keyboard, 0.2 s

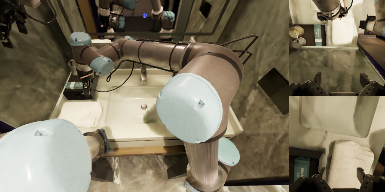R -310 557 450, -23 97 -5, 22 0 -97, 72. L -434 236 411, -37 93 -1, 6 1 -100, 88. Camera 751, 2 80 60, 100 -2 0

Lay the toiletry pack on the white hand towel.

R> x1 L> r1
